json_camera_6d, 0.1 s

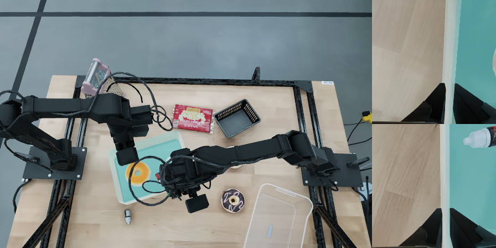R -7 193 902, -25 39 88, -32 -90 31, 4. L -203 76 951, -1 51 86, 31 82 -48, 5. Camera 1024, 0 -42 -91
{"right": {"position": [-0.007, 0.193, 0.902], "rotation": [-0.915, 0.204, -0.349, -0.318, -0.896, 0.309], "gripper": 0.004}, "left": {"position": [-0.203, 0.076, 0.951], "rotation": [0.950, -0.264, 0.166, 0.312, 0.818, -0.484], "gripper": 0.005}}

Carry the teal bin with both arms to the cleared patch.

{"right": {"position": [-0.001, 0.205, 0.897], "rotation": [-0.916, 0.191, -0.352, -0.309, -0.897, 0.316], "gripper": 0.000}, "left": {"position": [-0.194, 0.087, 0.946], "rotation": [0.952, -0.262, 0.157, 0.305, 0.816, -0.490], "gripper": 0.000}}
